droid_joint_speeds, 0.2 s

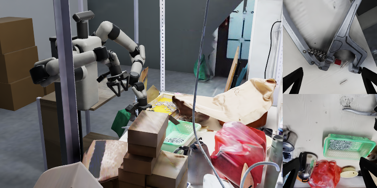R joints 49 99 98 -141 18 -51 -88, 305 -197 286, 31 -1 -95, 1 100 -1, 90. L joints -45 36 -82 -117 -36 47 -67, 336 24 46, 5 0 -100, -86 50 -4, 88. Camera 913 -1593 828, -32 88 -34, 94 34 0

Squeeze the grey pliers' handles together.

[0.00, 0.00, 0.00, 0.00, 0.00, 0.00, 0.00, 0.01, 0.16, -0.29, 0.01, -0.03, -0.01, 0.91, 0.03, 0.00]
